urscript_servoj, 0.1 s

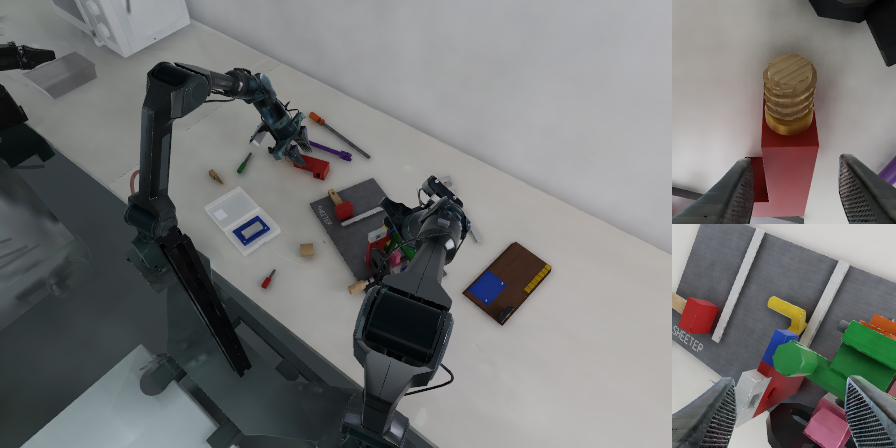R joints 18 93 -59 32 41 -5, 329 -114 155, 29 44 -85, 13 -90 -42, 59. L joints 16 121 -77 -40 51 -75, 424 279 40, 19 -46 -87, 92 39 -1, 47. Camera -153 -356 907, 44 39 -81, 67 -75 0
servoj([0.3109, 1.6283, -1.0338, 0.5621, 0.7221, -0.0833]) # right
rq_move(104) # right
servoj([0.2828, 2.1071, -1.3409, -0.6941, 0.8928, -1.3102]) # left
rq_move(136) # left

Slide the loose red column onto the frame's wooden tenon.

rq_move(102) # right
servoj([0.2596, 2.1349, -1.3388, -0.7120, 0.8670, -1.2890]) # left
rq_move(133) # left
